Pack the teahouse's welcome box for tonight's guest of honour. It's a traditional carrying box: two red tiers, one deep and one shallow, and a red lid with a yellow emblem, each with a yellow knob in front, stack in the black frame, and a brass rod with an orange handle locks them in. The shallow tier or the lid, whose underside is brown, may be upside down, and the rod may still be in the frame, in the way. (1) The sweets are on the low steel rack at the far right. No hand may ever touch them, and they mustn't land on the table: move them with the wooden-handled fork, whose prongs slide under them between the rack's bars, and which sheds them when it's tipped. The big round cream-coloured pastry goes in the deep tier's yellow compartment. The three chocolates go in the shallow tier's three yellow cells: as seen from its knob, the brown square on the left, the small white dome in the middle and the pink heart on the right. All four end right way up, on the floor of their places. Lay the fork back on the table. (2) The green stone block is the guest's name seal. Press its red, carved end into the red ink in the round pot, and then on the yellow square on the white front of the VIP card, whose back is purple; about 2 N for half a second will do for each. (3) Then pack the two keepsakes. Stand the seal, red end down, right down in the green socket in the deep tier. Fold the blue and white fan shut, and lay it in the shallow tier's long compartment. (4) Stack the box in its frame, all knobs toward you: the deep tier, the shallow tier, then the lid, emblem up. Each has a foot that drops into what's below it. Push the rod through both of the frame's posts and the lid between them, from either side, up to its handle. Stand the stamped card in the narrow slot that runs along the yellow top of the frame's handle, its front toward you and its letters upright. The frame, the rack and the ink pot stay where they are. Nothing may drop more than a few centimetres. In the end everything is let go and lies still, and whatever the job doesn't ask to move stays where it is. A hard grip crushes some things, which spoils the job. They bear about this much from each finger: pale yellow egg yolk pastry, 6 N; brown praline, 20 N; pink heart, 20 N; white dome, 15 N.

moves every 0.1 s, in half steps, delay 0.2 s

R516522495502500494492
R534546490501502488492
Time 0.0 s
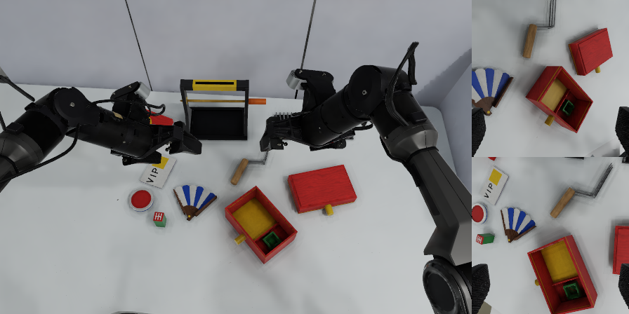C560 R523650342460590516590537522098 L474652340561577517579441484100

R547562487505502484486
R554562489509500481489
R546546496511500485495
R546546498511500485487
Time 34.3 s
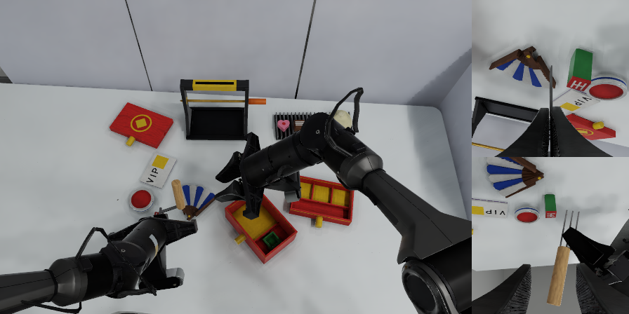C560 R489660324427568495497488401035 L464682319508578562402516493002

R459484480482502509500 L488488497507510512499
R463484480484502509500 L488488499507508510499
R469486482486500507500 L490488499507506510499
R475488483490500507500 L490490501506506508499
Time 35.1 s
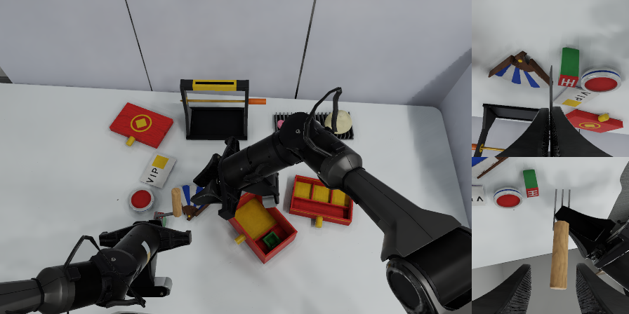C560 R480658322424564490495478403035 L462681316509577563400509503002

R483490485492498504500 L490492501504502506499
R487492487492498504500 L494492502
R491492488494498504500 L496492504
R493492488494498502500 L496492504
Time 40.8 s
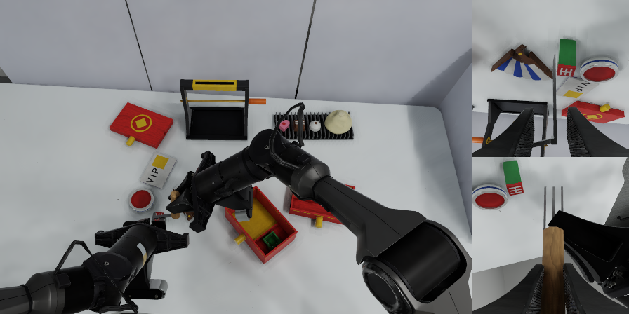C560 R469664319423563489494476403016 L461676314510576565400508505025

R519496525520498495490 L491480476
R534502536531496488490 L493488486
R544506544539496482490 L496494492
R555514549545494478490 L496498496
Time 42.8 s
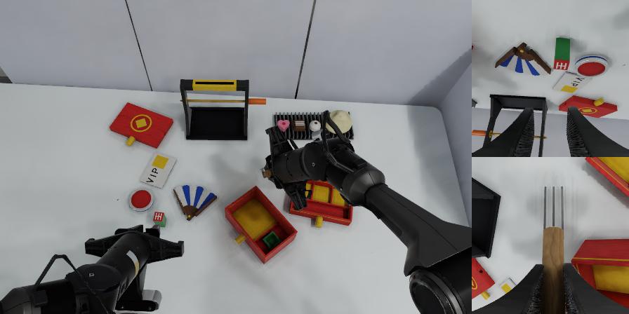C560 R521678344474589538539545420016 L460672310508576564400507505025

R577508522528470460490
R573506520526468461490
R569506518524466461490
R563506515522464463490
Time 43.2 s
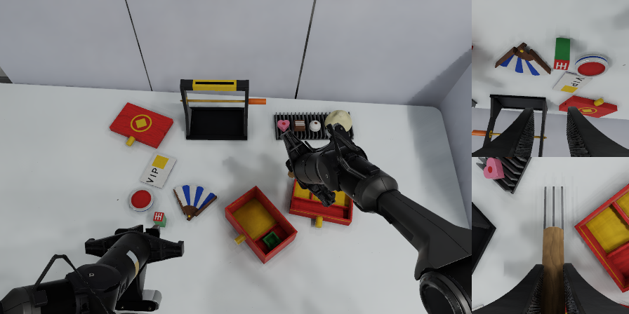C560 R534681347486588545559544433016 L460672310508576564400507505025

R559508513520462463490
R555508509518460463490
R550508505518458465490
R544510504516456465490
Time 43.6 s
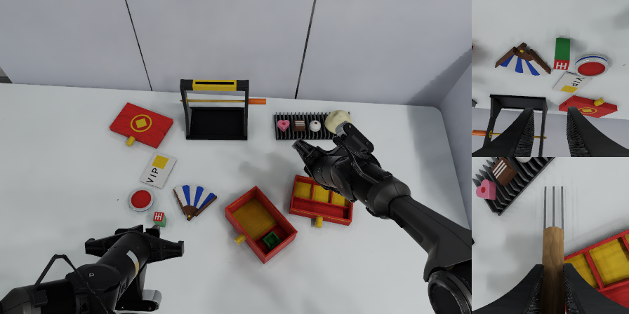C560 R545683348494586551578536448016 L460672310508576564400507505025

R540512504514454467490
R538514502512454467490
R538514502510454467490
R536516502510456467490
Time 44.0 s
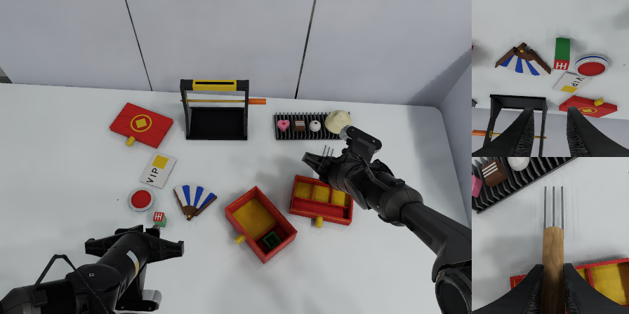C560 R554687348497584554593522471016 L460672310508576564400507505025

R536518502510456467490
R532520504509460472490
R528520505507462474490
R518518505505470480490
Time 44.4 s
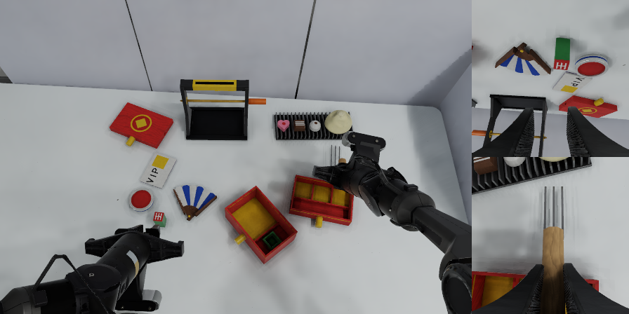C560 R560689348499582557599509489016 L460672310508576564400507505025

R512514503503478486490
R507510512504488492490
R503508518504492496490
R499504518504494500490
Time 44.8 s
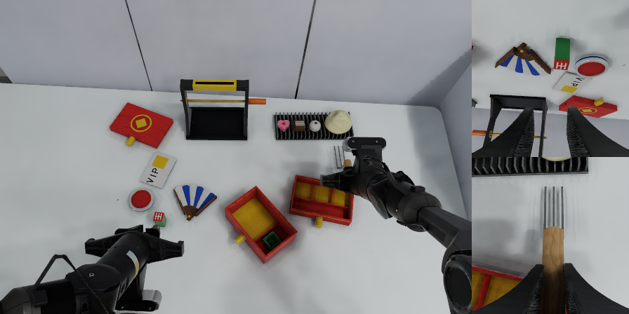C560 R564691349500582557600500500016 L460672310508576564400507505025

R497500522504496500490
R497498524504496500490
R499500524
R501502518
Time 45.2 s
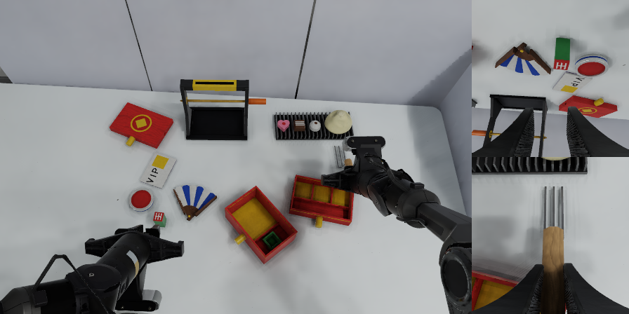C560 R564692352499582557600500501016 L460672310508576564400507505025

R501502514
R501502514
R499502510
R498500506
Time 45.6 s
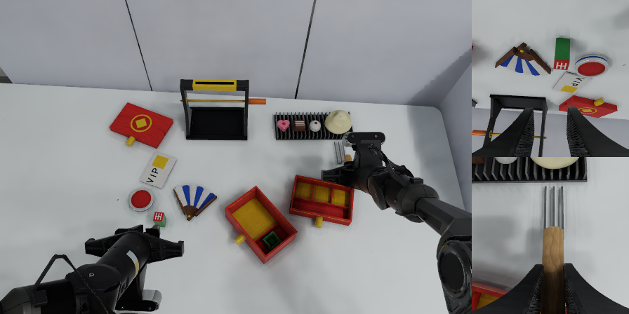C560 R565692353499582557600500501016 L460672310508576564400507505025

R498500504
R498500504
R498500504
R498500504
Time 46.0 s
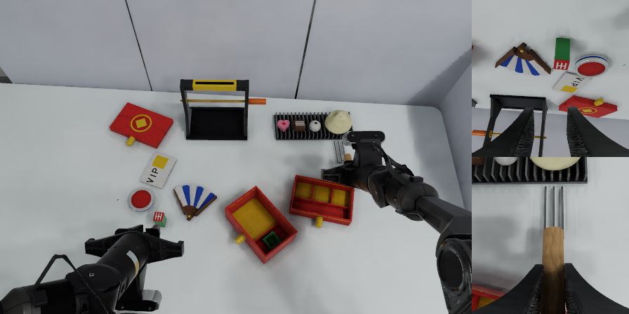C560 R565692353499582557600500502016 L460672310508576564400507505025

R498498504
R498498504
R500498504
hold
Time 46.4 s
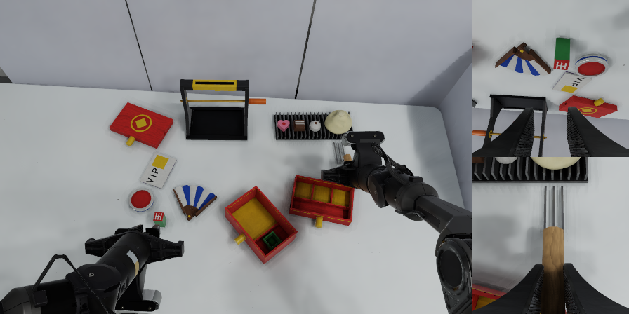C560 R565692354499582557600500502016 L460672310508576564400507505025

hold
hold
hold
R502496502500504500490
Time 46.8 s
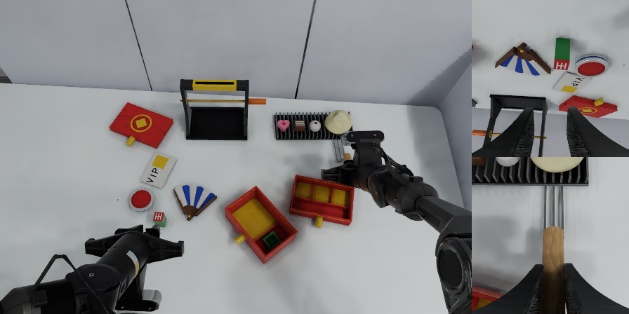C560 R565692354499582558600500503016 L460672310508576564400507505025

R506492502498506500490
R504494502
R504496498
R502498496
R500500494
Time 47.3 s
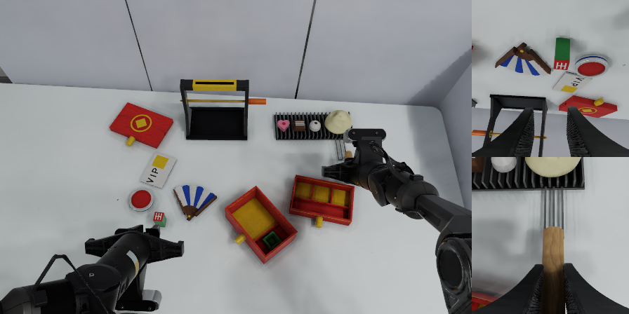C560 R565691355500582558600500500016 L460672310508576564400507505025

R500500496
R500498496
hold
hold
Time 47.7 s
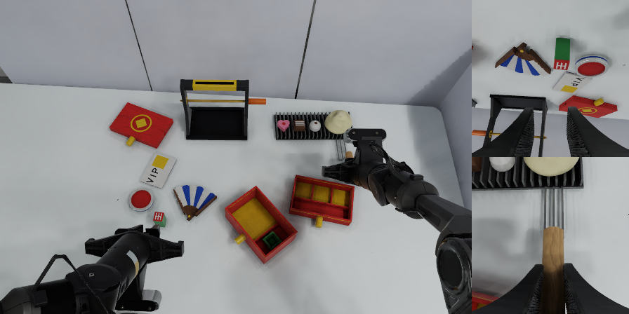C560 R566692354500582557600500500016 L460672310508576564400507505025

hold
R500496500
hold
hold
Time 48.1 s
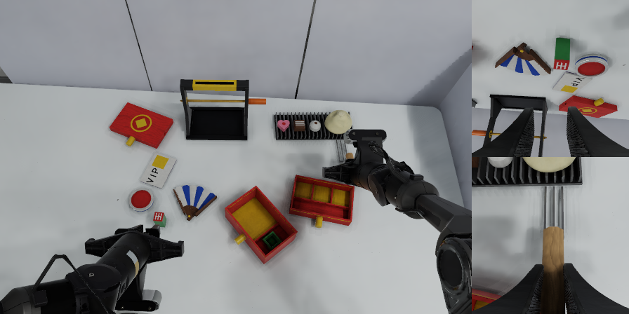C560 R566692354500582557600500500016 L460672310508576564400507505025

hold
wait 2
R496502500502498500490
R494504498504496500490
R494504498
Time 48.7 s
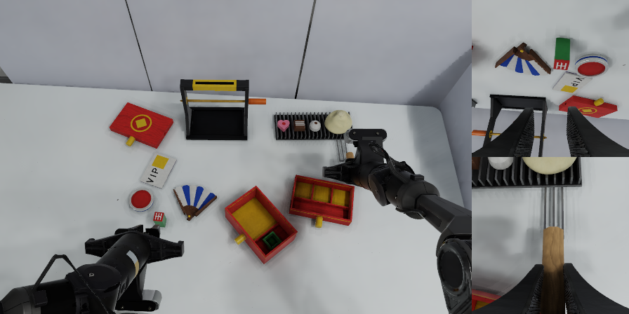C560 R566691354500582557600500500016 L460672310508576564400507505025

R494504498
R496502498
R496502498
R496504498
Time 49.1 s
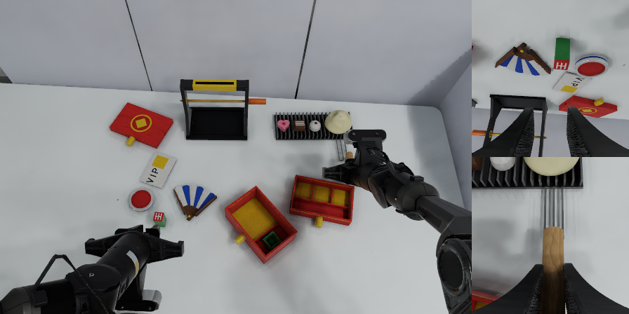C560 R566691354500581558600499501016 L460672310508576564400507505025

R496502498
R496504498
R498502498
hold
